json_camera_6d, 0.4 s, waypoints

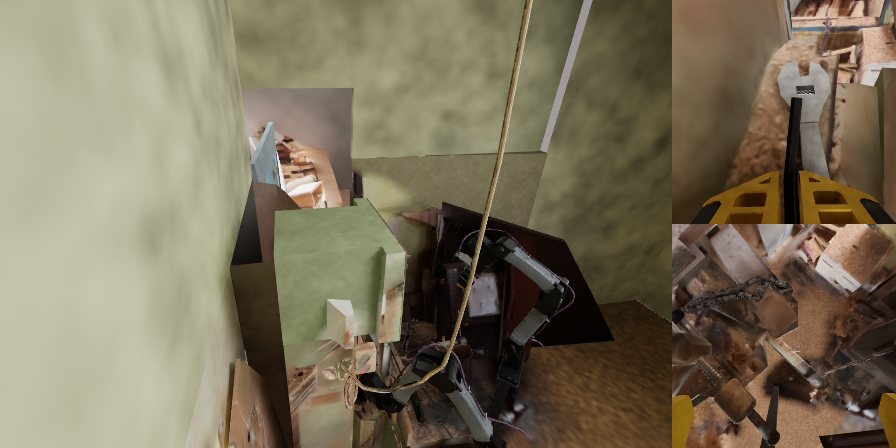R 558 241 1362, -41 65 64, 56 -38 74, 93. L 97 658 1270, -37 14 92, 92 -7 38, 5. Camera 1201, 0 -90 -44
{"right": {"position": [0.558, 0.241, 1.362], "rotation": [-0.719, -0.663, 0.207, 0.561, -0.378, 0.737], "gripper": 0.093}, "left": {"position": [0.097, 0.658, 1.270], "rotation": [-0.116, -0.988, 0.102, 0.923, -0.069, 0.378], "gripper": 0.005}}

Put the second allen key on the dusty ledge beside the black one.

{"right": {"position": [0.558, 0.241, 1.361], "rotation": [-0.719, -0.663, 0.207, 0.560, -0.377, 0.737], "gripper": 0.093}, "left": {"position": [0.098, 0.659, 1.271], "rotation": [-0.121, -0.987, 0.101, 0.924, -0.075, 0.376], "gripper": 0.016}}
